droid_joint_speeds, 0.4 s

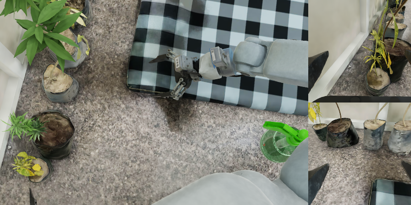R joints -28 29 -54 82 48 25 -28, 410 -141 206, 35 84 -42, 93 -38 0, 101. L joints 111 -75 -52 -98 -20 -20 31, 298 340 228, 93 -24 -28, -26 -97 -1, 101. Camera 115 4 1329, 20 -10 -97, -47 -88 0

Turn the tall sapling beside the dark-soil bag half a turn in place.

[-0.03, 0.05, 0.06, -0.05, -0.02, -0.01, -0.04, 0.00, 0.00, 0.00, 0.00, 0.00, 0.00, 0.00, 0.00, 0.00]
